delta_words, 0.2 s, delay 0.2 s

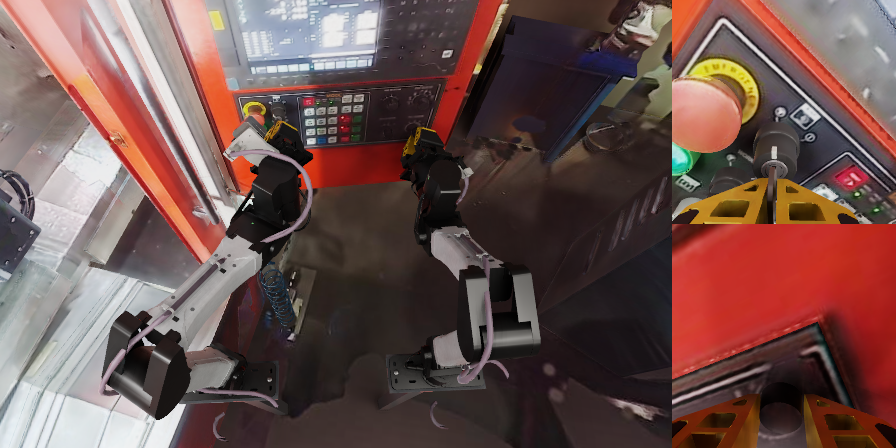R 183 700 582, -9 1 100, -42 91 -5, 21. L -103 601 518, -11 2 99, 72 -68 9, 2. Camera 2000, 0 89 46, 100 -1 0

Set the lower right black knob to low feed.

R near 3 ccw 1 tipleft 1 close 2 L left 1 up 2 away 1 tipaway 1 tipright 1 close 2
